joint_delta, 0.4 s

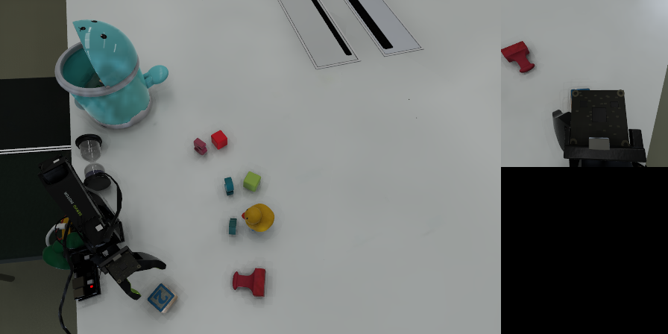R joints 71 -32 58 20 10, 44 -109 53, 22 -65 -73, -89 -44 12, 42. Camera 148 -200 523, 21 43 -88, 94 -34 6

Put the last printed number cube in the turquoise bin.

R503688519284502501
